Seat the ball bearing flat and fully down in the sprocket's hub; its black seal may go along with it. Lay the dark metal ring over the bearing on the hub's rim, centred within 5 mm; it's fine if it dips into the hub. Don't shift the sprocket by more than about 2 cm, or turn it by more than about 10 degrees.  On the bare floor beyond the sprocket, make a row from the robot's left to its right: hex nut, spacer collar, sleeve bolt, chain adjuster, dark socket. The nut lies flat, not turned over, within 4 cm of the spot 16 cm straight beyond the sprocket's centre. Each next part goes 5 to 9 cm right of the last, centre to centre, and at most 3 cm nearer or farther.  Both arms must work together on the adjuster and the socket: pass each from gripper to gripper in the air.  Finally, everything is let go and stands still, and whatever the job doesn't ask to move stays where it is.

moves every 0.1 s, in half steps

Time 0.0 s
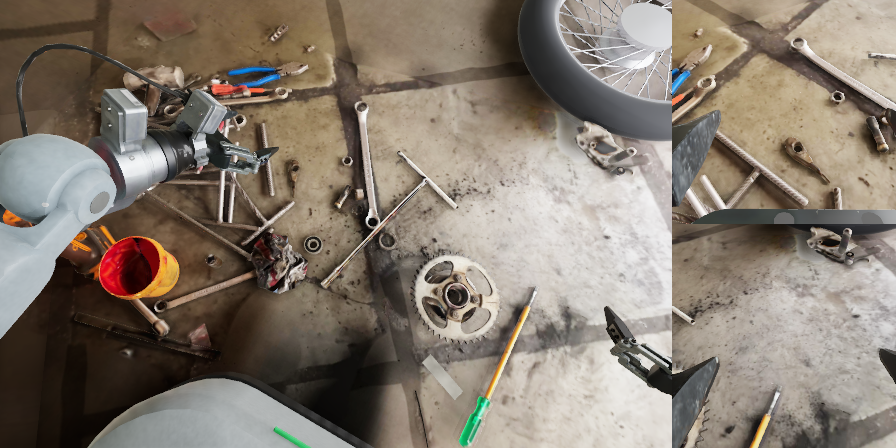C573 R608624257515561578598500481102e560557118 L466626334553559561575501434102e391563205

L507512486497502503460
L512522474493504508460
L523536459488508512462
L528540452487510515481
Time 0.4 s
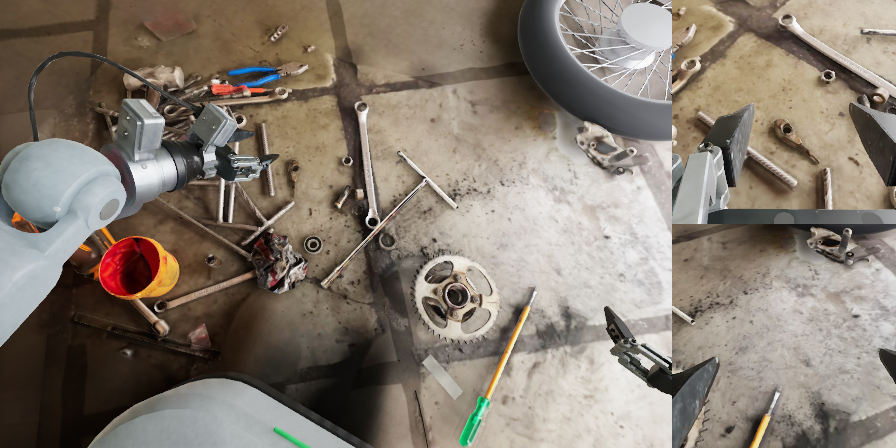C573 R608624257515561578598500481102e560557118 L468633328550567555572502431060e391563205

L527532459490508511492
L527530459491508513500
L525536455490508516500
L532538450487510515500e489498525
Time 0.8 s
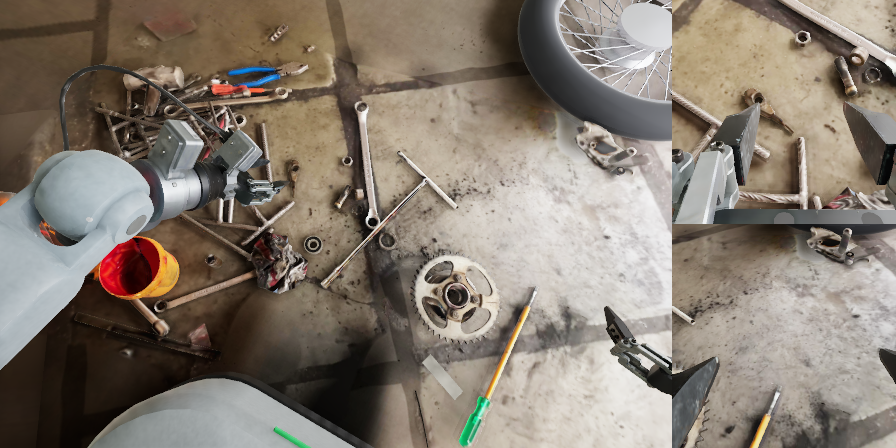C573 R608624257515561578598500481102e560557118 L472641319546576546568503427055e390563208

L530540451487510515500e490500531
L532540450487510515500
L532540450487510515500
L531540453487510515500
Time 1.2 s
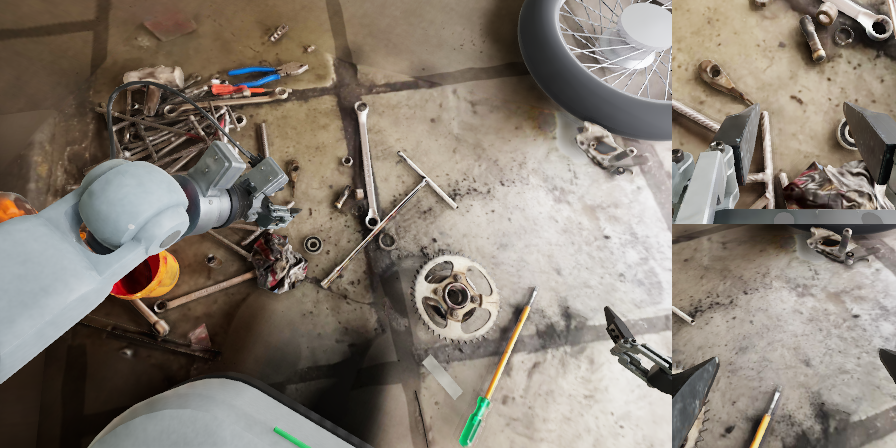C573 R608624257515561578598500481102e560557118 L478649309540584536564503423055e388562216

L527544450487510515500
L519548447487512519500
L526546446487510515500e494468629
L520538462491510513500
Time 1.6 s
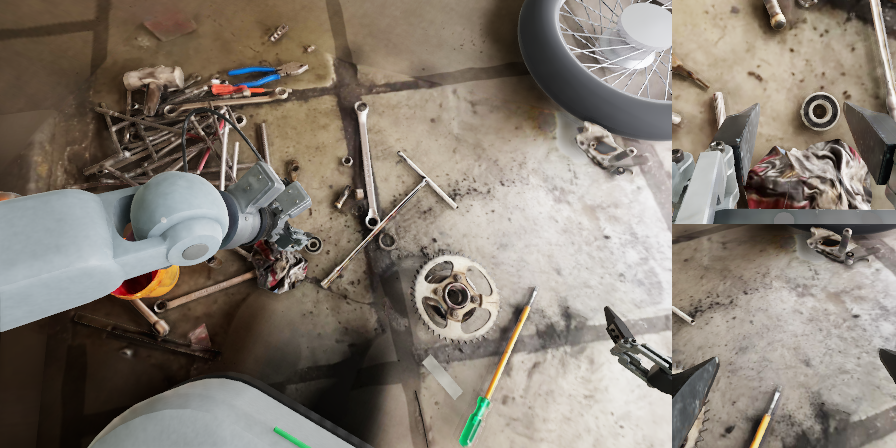C573 R608624257515561578598500481102e560557118 L483658299532591526559502419055e381554243

L515534471492510512500
L512526479493506510500e518492562
L507522490496504506500
L504520494
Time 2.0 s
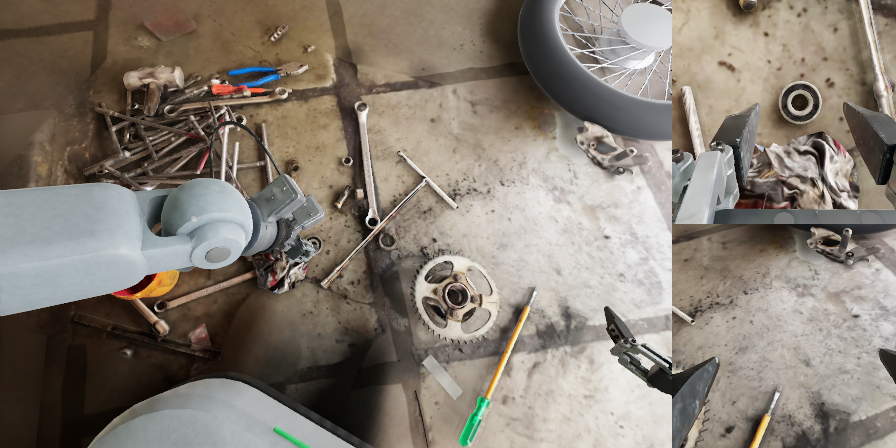C573 R608624257515561578598500481102e560557118 L485663295528594521556502417055e385553253

L502520495499502503500
L506516493e512492534
L505510497e509484544
L498510505
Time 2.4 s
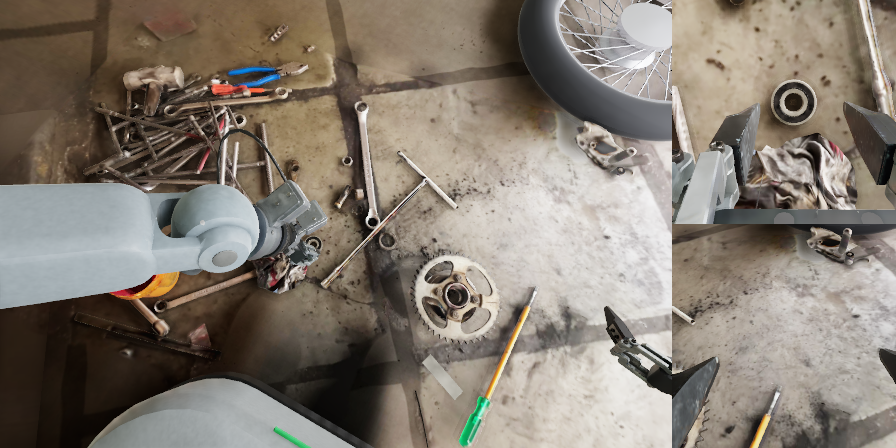C573 R608624257515561578598500481102e560557118 L486665293528594520555502417055e386552257

L499514503
L498510501
L502508499e508488532
L503506501e510484540
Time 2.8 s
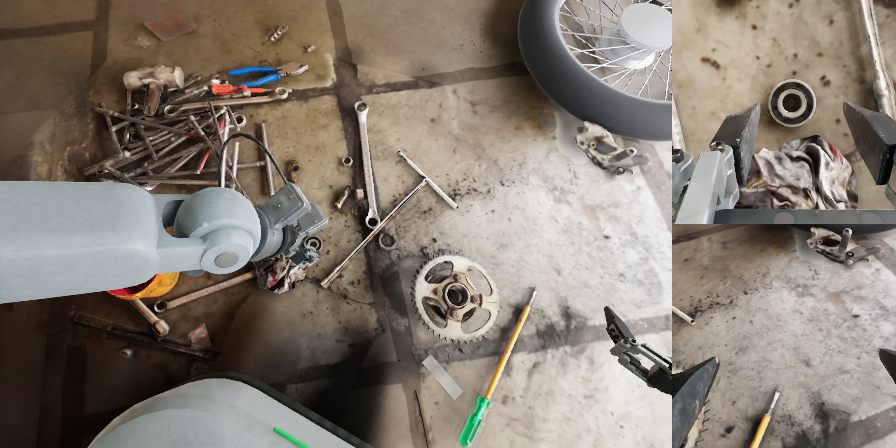C573 R608624257515561578598500481102e560557118 L486667293528594520556501417055e387551260

L498504505
hold
hold
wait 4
L498516501
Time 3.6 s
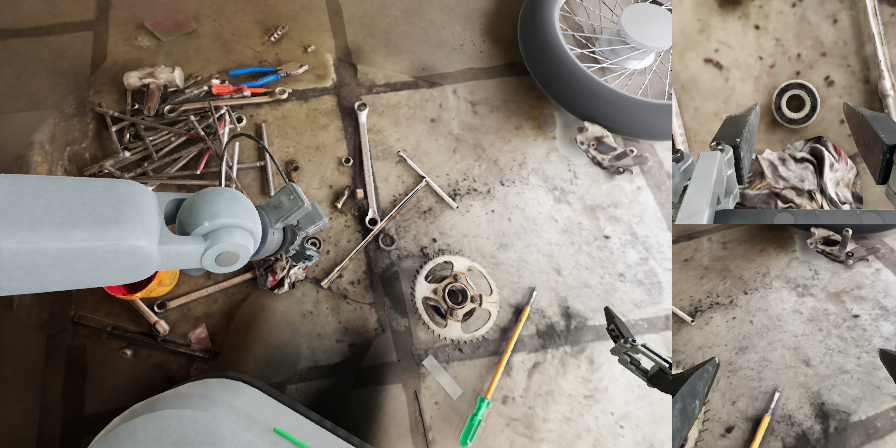C573 R608624257515561578598500481102e560557118 L486668294528594520555502417055e388550263

L497530503
L498542501
L499544503e522508519
L500536500e520502524
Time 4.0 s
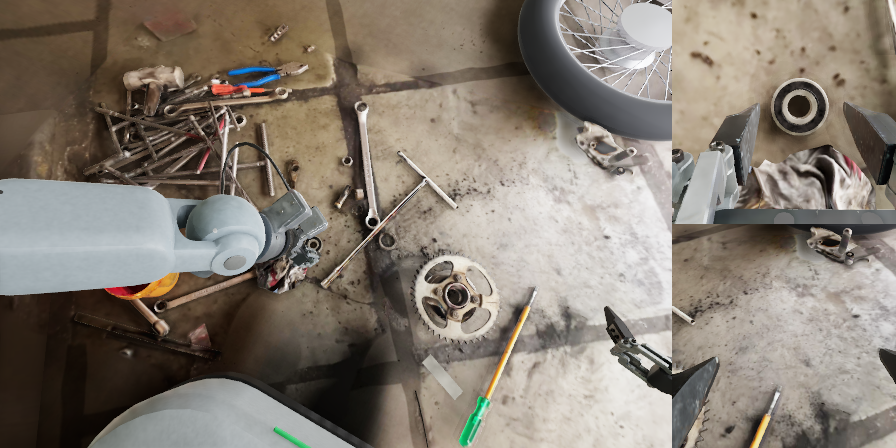C573 R608624257515561578598500481102e560557118 L485675294528594520555502417055e390552264

L499524503
L503512501498500501460
L502504499498500501460
L502500499498500501460
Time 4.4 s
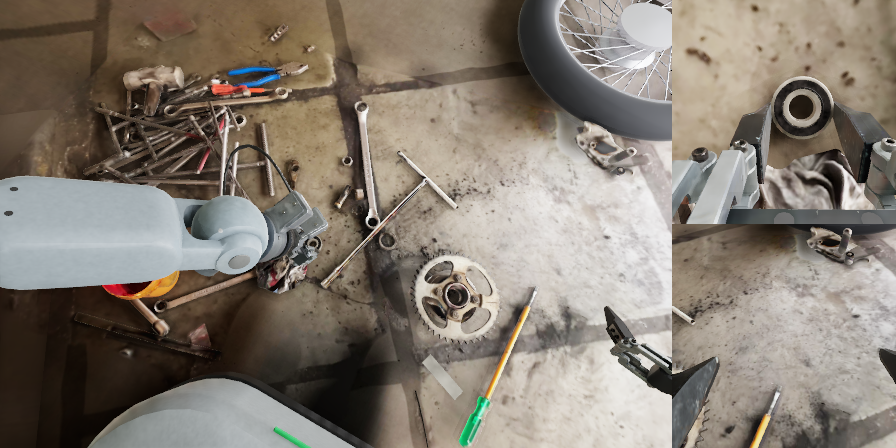C573 R608624257515561578598500481102e560557118 L485678295527594520555502417039e392552266

L501500497500500500461
L501500497500500500461
L501500497500502500461
L503484497
L503466497
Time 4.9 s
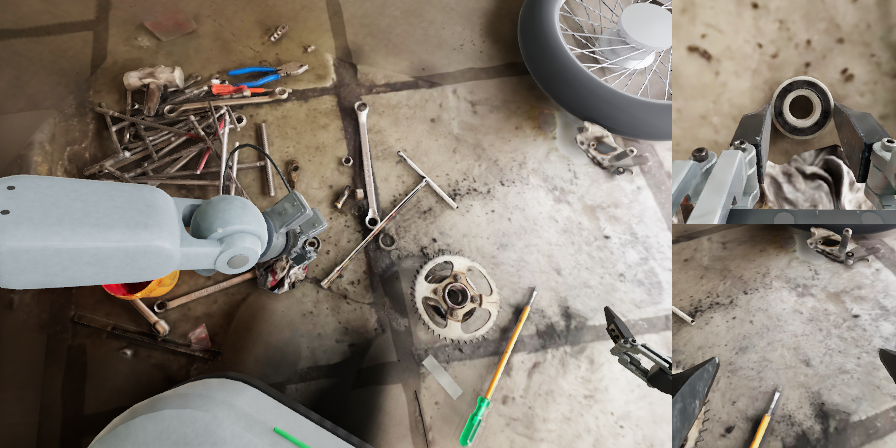C573 R608624257515561578598500481102e560557118 L485676294526594519555502416039e391551266

L506442499
L507428501
L509436500e485462525
L511450499e493466528
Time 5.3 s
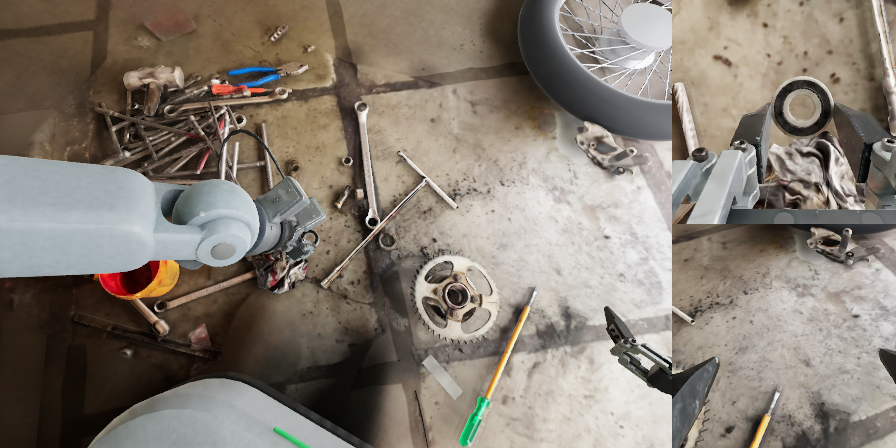C573 R608624257515561578598500481102e560557118 L484665295526594520555502417039e388546268

L508474498
L507490497
L503498497
L504498498
L504498498
L503498497
L501498497
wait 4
L522498490
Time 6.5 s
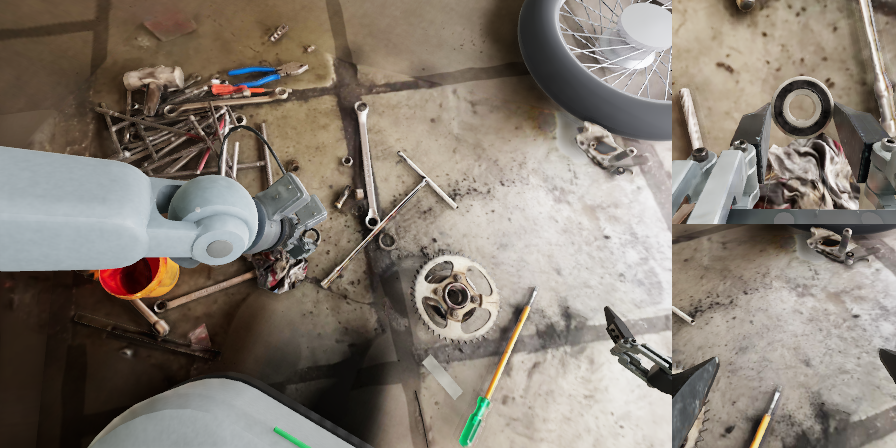C573 R608624257515561578598500481102e560557118 L485663294527594520555502416039e388544270

L541496483
L563492475
L569490477e544528519
L569490477e548522526
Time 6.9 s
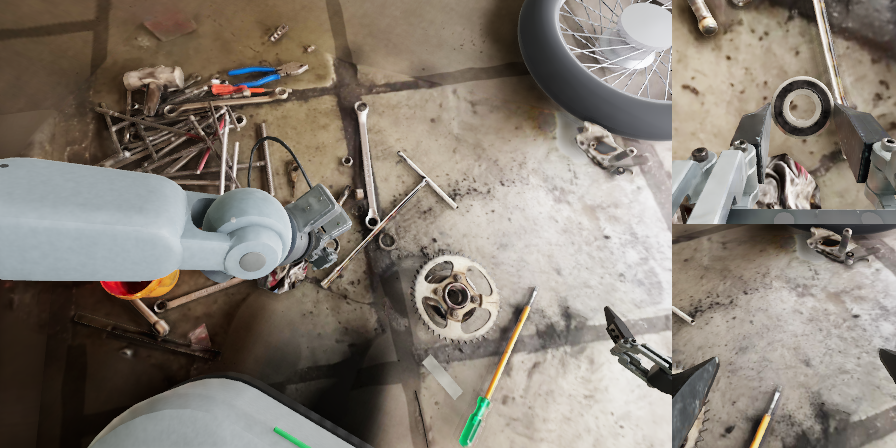C573 R608624257515561578598500481102e560557118 L496662290526594519555502417039e394550271

L569490477
L570492476
L571492473
L546496485e543508526
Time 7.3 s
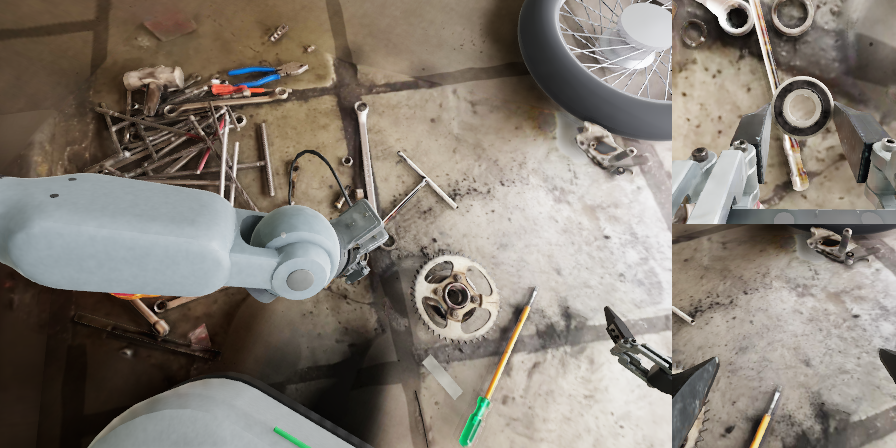C573 R608624257515561578598500481102e560557118 L510660284527594519555501416039e404556273

L547494487e546502534
L554496488
L574492474
L545498483
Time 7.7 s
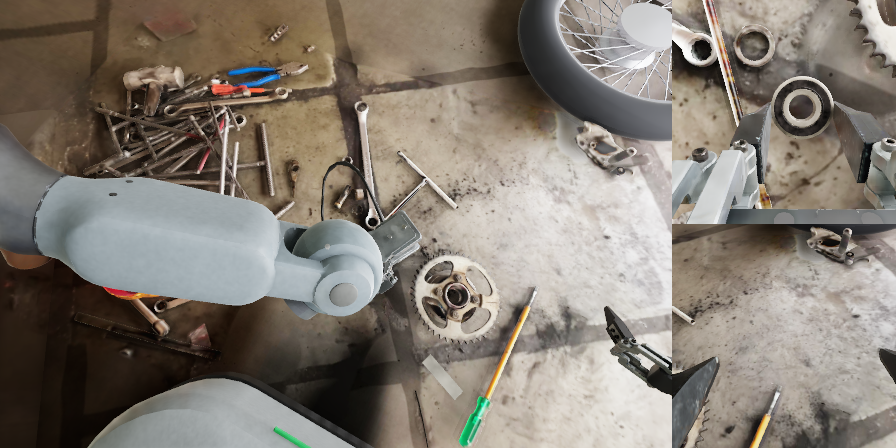C573 R608624257515561578598500481102e560557118 L521659279527594519554501416039e415559276

L545496488e551500525
L555496485e565500531
L574490479
L546496485
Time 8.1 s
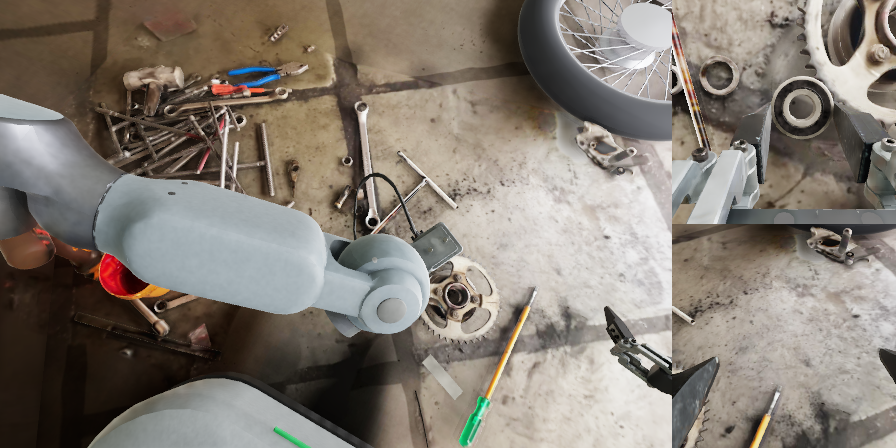C573 R608624257515561578598500481102e560557118 L532658275527594519555501416039e426561280

L542498487
L554498484e568498519
L574492474e584496520
L548494493
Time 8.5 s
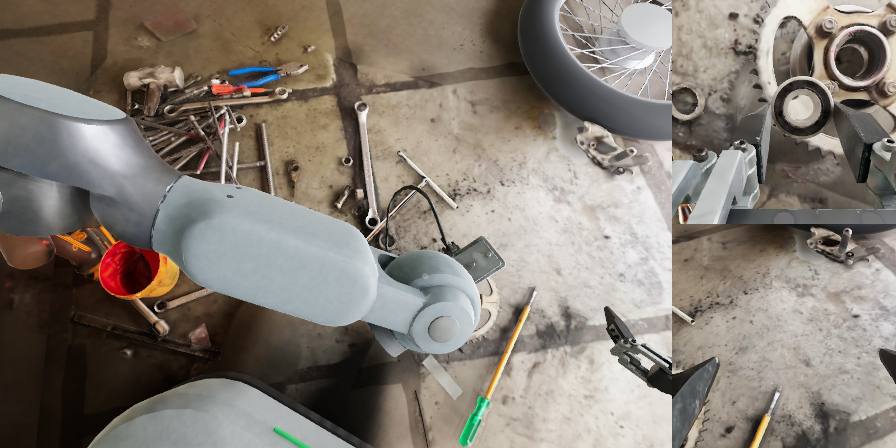C573 R608624257515561578598500481102e560557118 L542657271527594519555501416039e437562281

L540500492
L541502490
L549498482e559492508
L536500492e551484516
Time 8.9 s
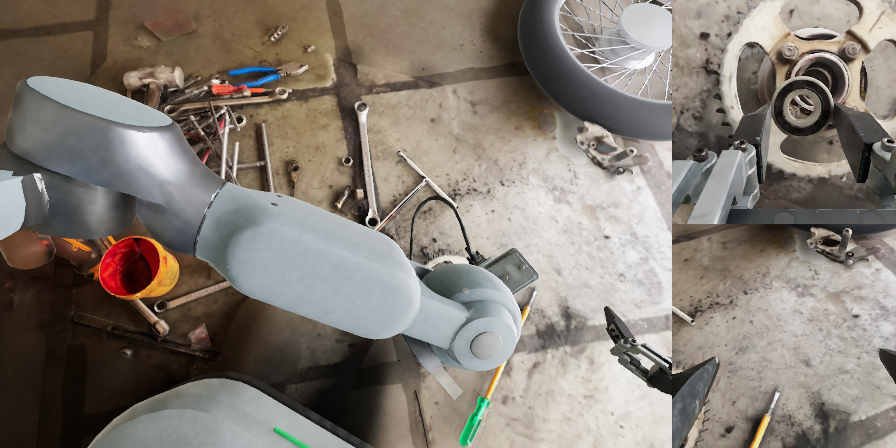C573 R608624257515561578598500481102e560557118 L551656267527594519555501416039e447562281

L523500502
L517506499
L516510497
L516512497e527492505
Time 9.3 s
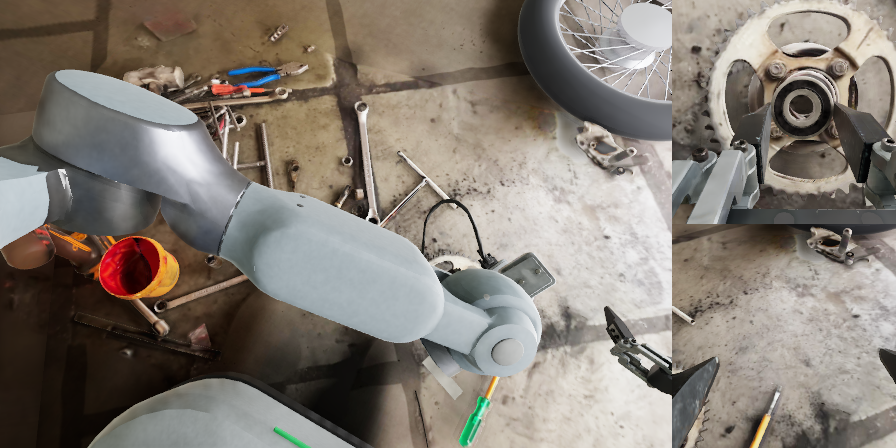C573 R608624257515561578598500481102e560557118 L555657267527594519555501416039e452561282

L512512497e524488509
L509506500
L505508502
L503512501
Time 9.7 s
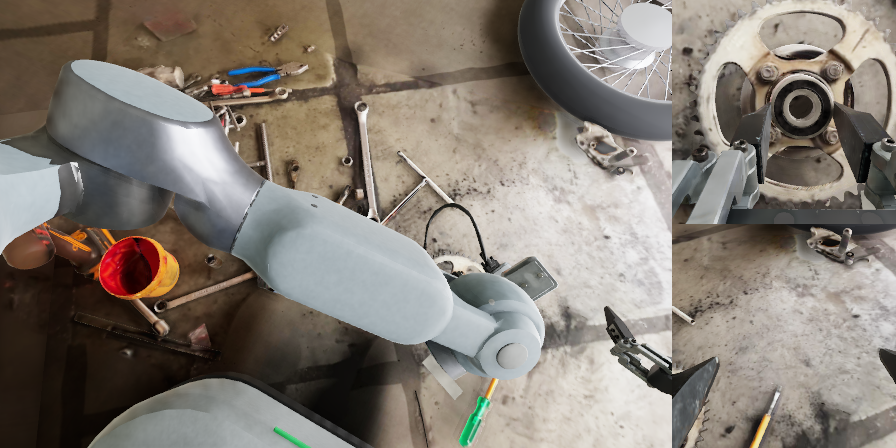C573 R608624257515561578598500481102e560557118 L556659266527594519555502416039e455560282

L501512502
L502510499
L502506499e510494507
Le508492507
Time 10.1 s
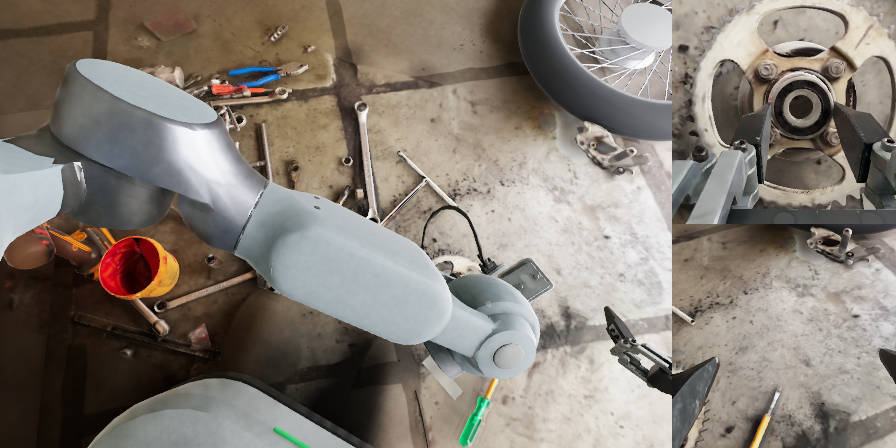C573 R608624257515561578598500481102e560557118 L556661266527594519555502416039e455560282

hold
hold
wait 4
L501504497
L500508496
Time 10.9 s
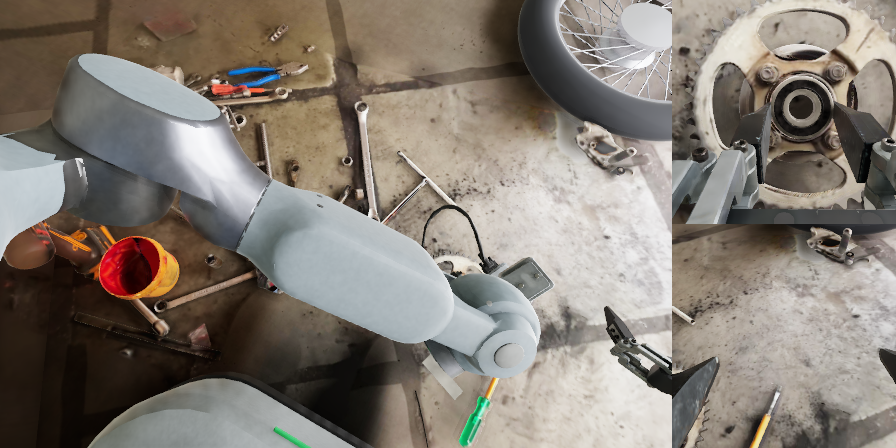C573 R608624257515561578598500481102e560557118 L557661266527594520555502416039e456560283

L498510496
L497510497
L497508499
L499508498
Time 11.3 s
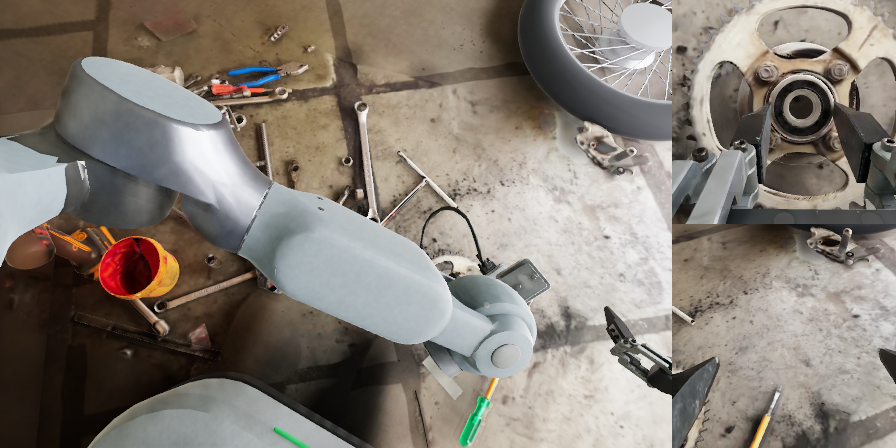C573 R608624257515561578598500481102e560557118 L556662266527594520555502416039e456560283

L499506498
L499504498
hold
hold
L499502498500500500514
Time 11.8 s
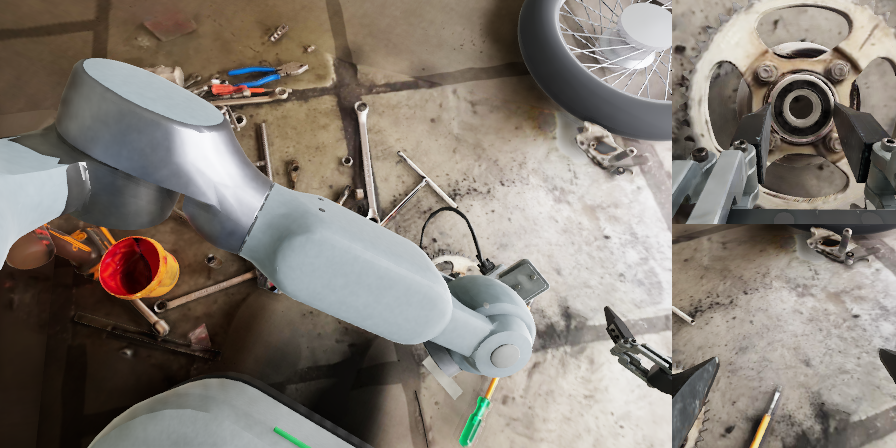C573 R608624257515561578598500481102e560557118 L556663266527594520555502416040e456560282

L499502498500500500511
L499500498500500500510
hold
hold
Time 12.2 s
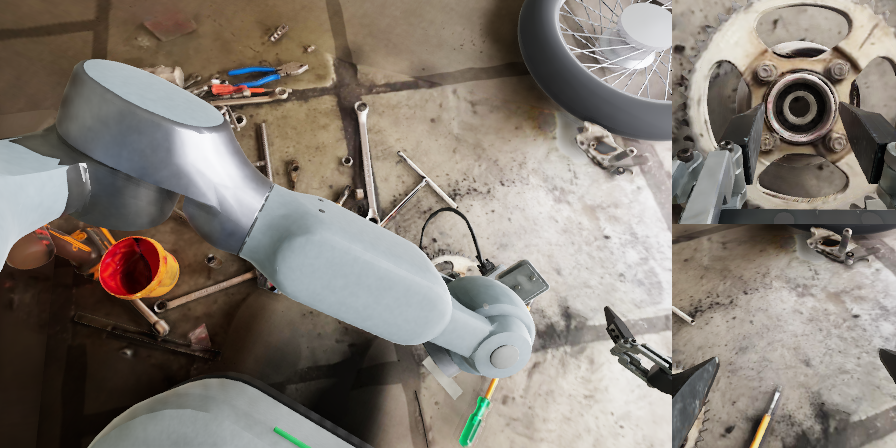C573 R608624257515561578598500481102e560557118 L556663266527594520555502416049e456560282

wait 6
L496484502
L494466505
L474470521504500494469
L455482536506500489469
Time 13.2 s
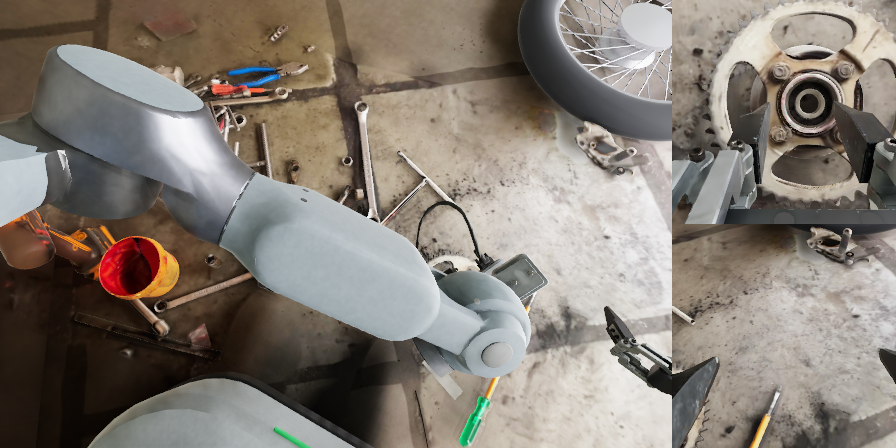C573 R608624257515561578598500481102e560557118 L555658268529593521555502417042e453559284

L450498530506500493477
L455504526505500491493
L453508526504502489500
L435520537506500493500
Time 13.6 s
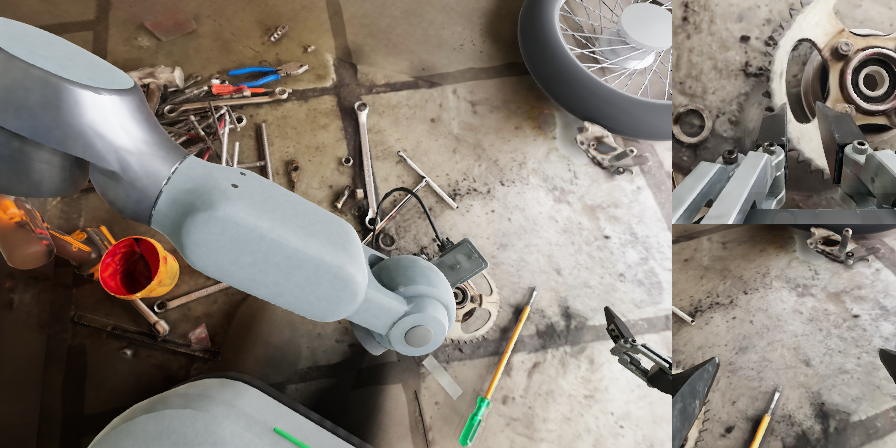C573 R608624257515561578598500481102e560557118 L543660277535590526555502417019e438556287

L442518531507500490500e428492496
L440518532507500490500e425494491
L437520531505500491500
L451518532505500491500
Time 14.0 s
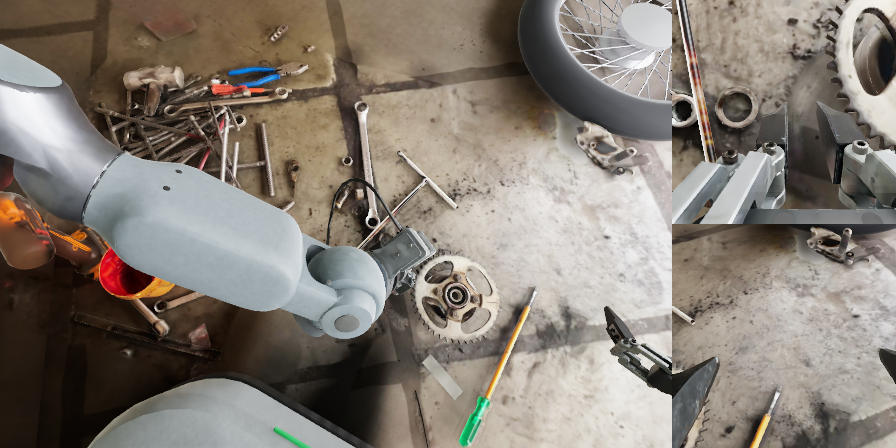C573 R608624257515561578598500481102e560557118 L532663284542586530556502417019e424553287

L457518527504500494500
L462518522502500495500
L468516521503500497500
L480512514
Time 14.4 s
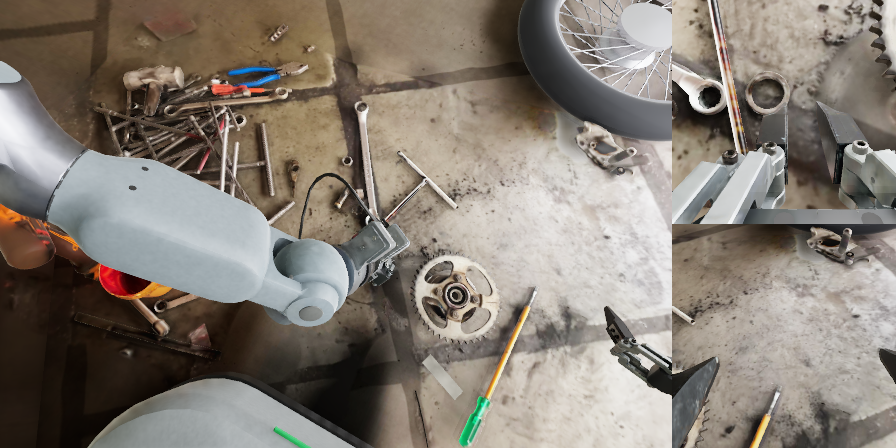C573 R608624257515561578598500481102e560557118 L525665288545583532556501417019e418551286

L491512509502500499500
L494514511e491506491
L491518513e491506491
L493516514501500497500
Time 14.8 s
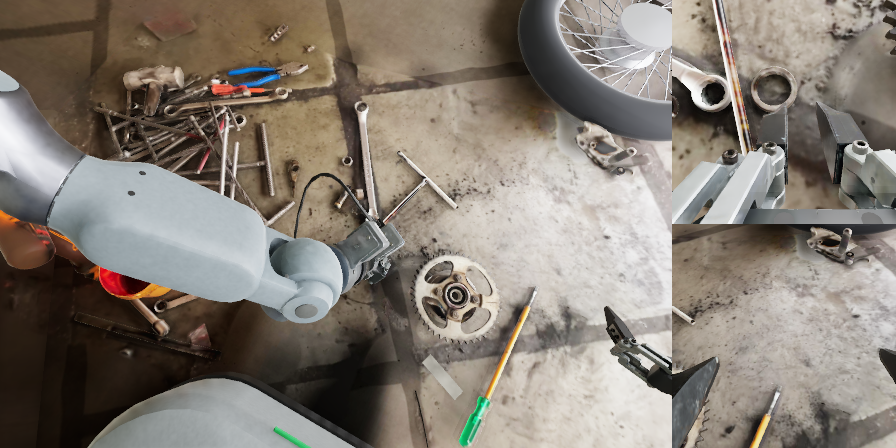C573 R608624257515561578598500481102e560557118 L525668290546583532555501417019e417552285

L500514513
L500516509
L504512505
L504508505
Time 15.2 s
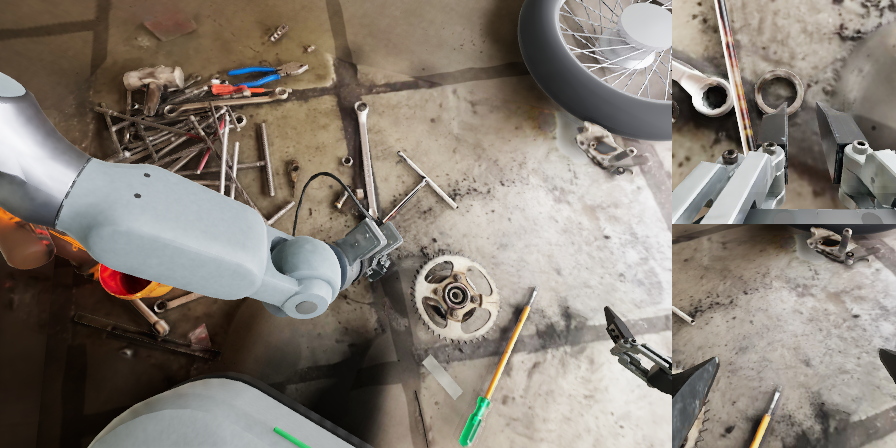C573 R608624257515561578598500481102e560557118 L525670291547582532555501417019e418553285

L502506504
hold
hold
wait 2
L508512503
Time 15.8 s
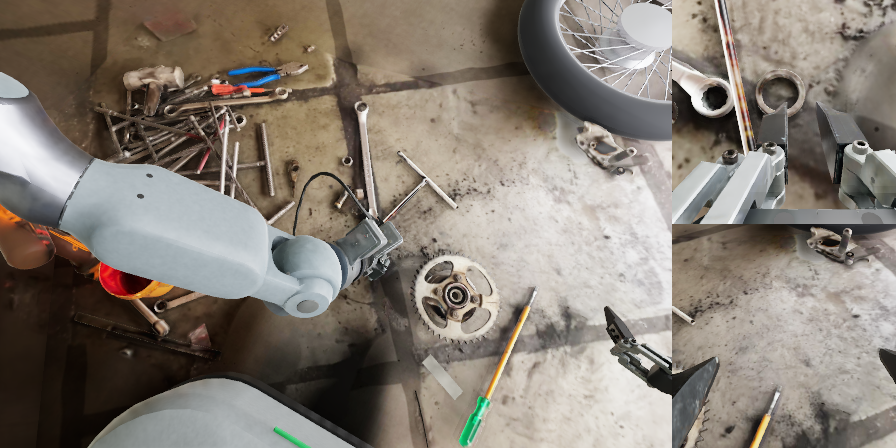C573 R608624257515561578598500481102e560557118 L525670291547582532555501417019e418553285

L514524507
L518532511
L517536517
L514528516
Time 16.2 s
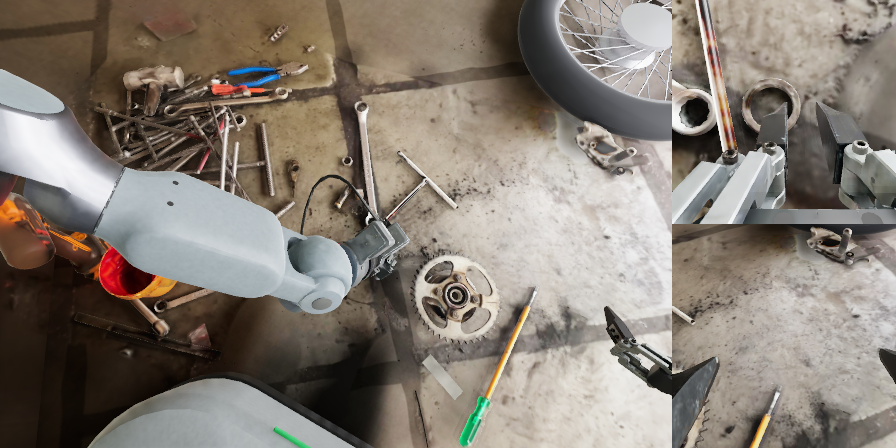C573 R608624257515561578598500481102e560557118 L529677293547582532555501416019e423556284

L508522512
L503512507501498502487
L500504504501498502487
L499500503500500500492
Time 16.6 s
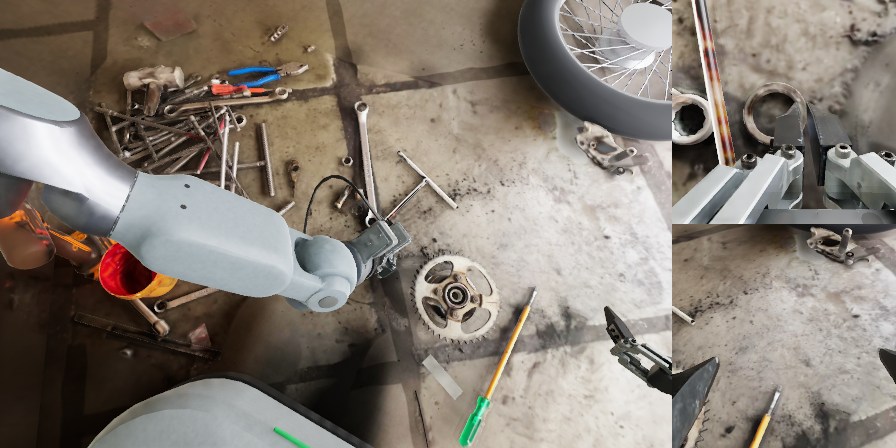C573 R608624257515561578598500481102e560557118 L530679293547582533555502417006e426558283

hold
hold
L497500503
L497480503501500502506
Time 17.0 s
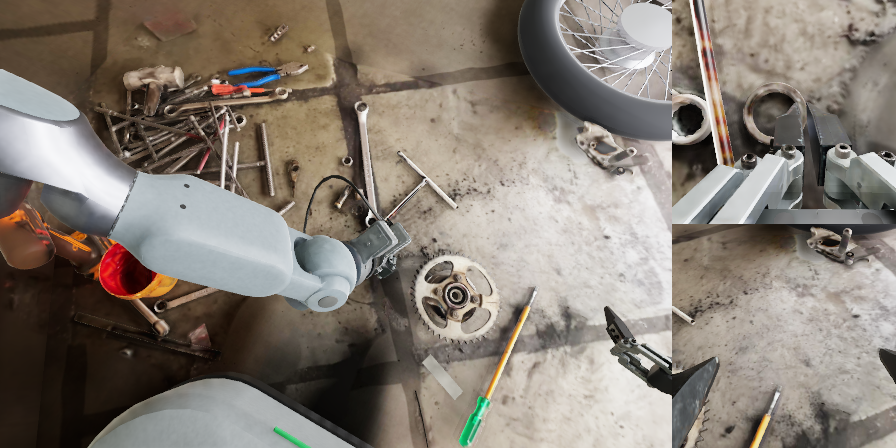C573 R608624257515561578598500481102e560557118 L530678293547582532555502417006e425557283

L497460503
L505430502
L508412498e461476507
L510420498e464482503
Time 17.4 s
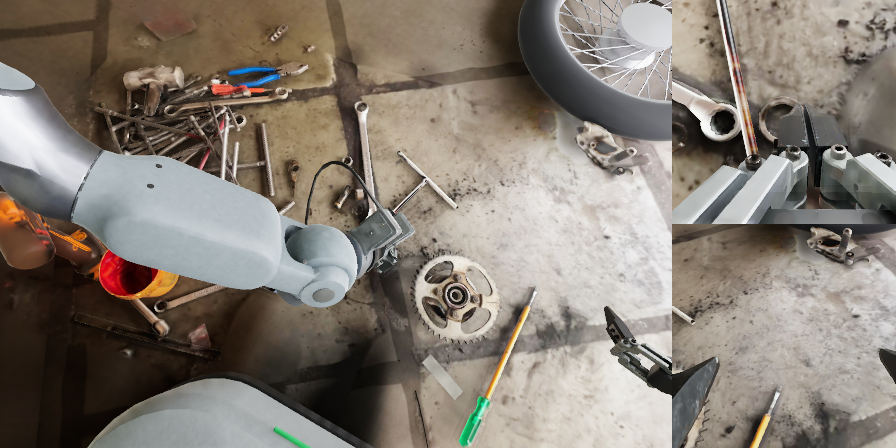C573 R608624257515561578598500481102e560557118 L529666295546583533555503417003e420553285

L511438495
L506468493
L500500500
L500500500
